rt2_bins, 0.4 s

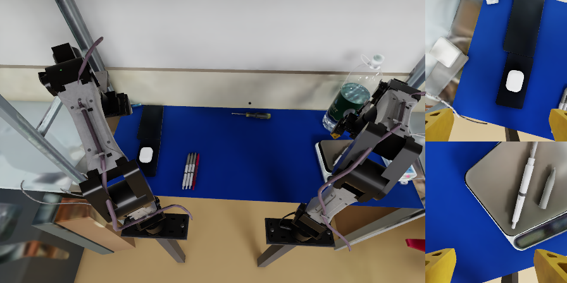R 260 -378 150, 13 7 -99, -53 -84 -13, 60. L 241 353 278, 39 10 -91, 26 -97 0, 76. Camera -198 32 828, 54 3 -84, 5 -100 -1

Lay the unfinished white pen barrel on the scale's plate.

0 112 162 172 108 128 170 92 128 128 128 128 128 128 46
